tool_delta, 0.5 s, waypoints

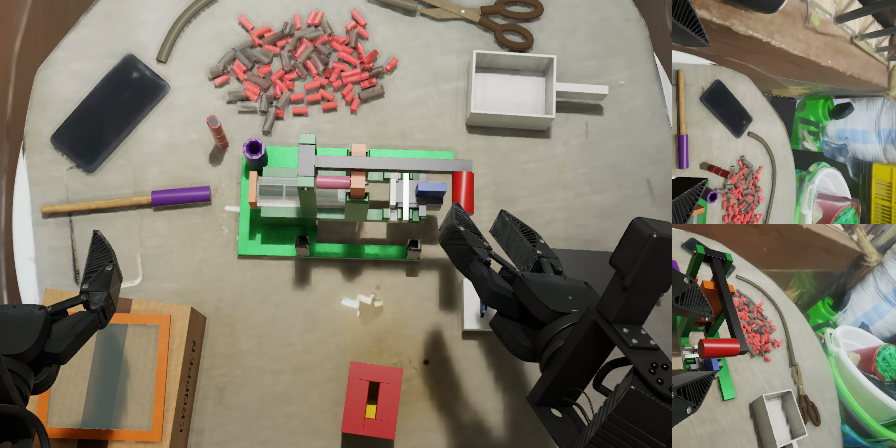R 134 790 167, -32 60 73, 87 50 -3, 51. L -258 754 154, -3 55 83, 100 -2 5, 108. Camera 1005, 0 98 21, 100 0 0

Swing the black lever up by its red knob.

R499500536501500501493
